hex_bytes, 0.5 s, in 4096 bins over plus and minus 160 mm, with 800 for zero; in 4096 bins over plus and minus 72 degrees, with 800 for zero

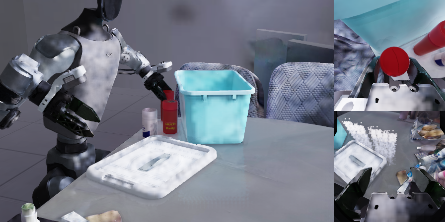R -153 272 775, 81 59 2, 1 1 -100, 82. L 5 367 1344, 65 70 -30, -42 0 -91, 48. Camera 451, 0 30 96, 100 0 0

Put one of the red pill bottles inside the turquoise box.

80080080080080080000097B8F34056D78E76C6EE7
